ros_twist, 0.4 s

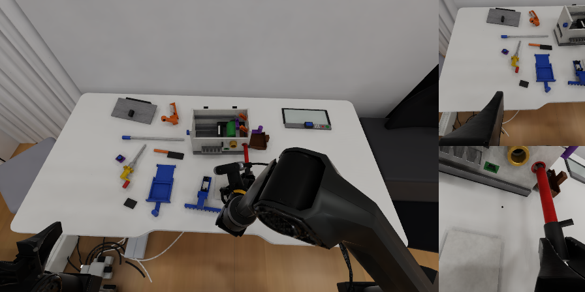R 316 -83 60, 77 -25 -58, 3 -90 43, 18. L 84 305 340, 76 0 -65, -2 -100 -2, 100. Camera 22 -2 684, 54 2 -84, 3 -100 0

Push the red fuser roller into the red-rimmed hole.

right_twist: {linear: {x: 0.056, y: 0.003, z: 0.002}, angular: {x: 0.00, y: 0.00, z: 0.00}}
right_gripper: {position: 0.000}
left_twist: {linear: {x: 0.000, y: 0.000, z: 0.000}, angular: {x: 0.00, y: 0.00, z: 0.00}}
left_gripper: {position: 0.100}
